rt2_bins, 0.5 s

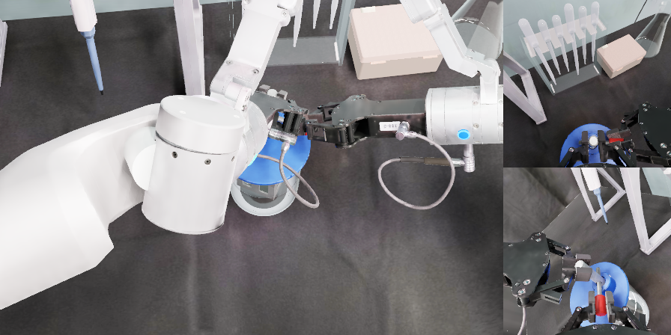R 533 -58 152, 23 91 -35, 73 -40 -56, 13. L 544 -24 186, 65 -29 -70, -42 -91 -1, 12. Camera 167 24 784, 45 -3 -89, -8 -100 0

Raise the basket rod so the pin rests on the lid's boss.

0 129 130 125 128 128 128 254 129 128 124 128 128 128 255
